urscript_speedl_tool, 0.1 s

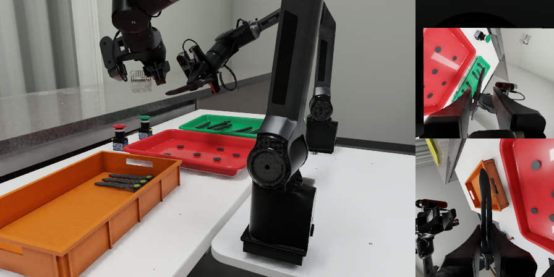R -39 94 885, -44 46 -77, 46 85 25, 12. L -117 51 781, 3 55 83, -31 -79 53, 32. Camera 293, 0 27 96, 100 0 0

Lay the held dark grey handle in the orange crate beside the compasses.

speedl(in_tool([-0.033, -0.126, 0.022, 0.40, -0.06, 0.54]), a=5) # right
rq_move(255) # right
speedl(in_tool([-0.023, 0.061, 0.012, -0.34, -0.16, -0.27]), a=5) # left
rq_move(172) # left
